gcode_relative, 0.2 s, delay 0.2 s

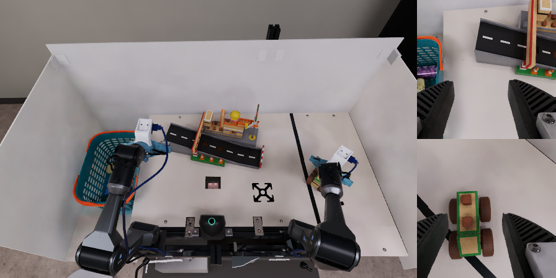R 234 -442 130, 43 -45 -78, -70 -72 3, 61. L 282 254 257, 64 -6 -76, -9 -100 -1, 59. Camera -196 35 1006, 56 2 -83, 0 -100 -2

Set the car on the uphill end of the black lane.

T1 G91 G1 X4.7 Y1.0 Z-3.3 A-1.1 B-2.1 C0.9 S60.6
T2 G91 G1 X0.0 Y0.0 Z0.0 A0.0 B0.0 C0.0 S60.2
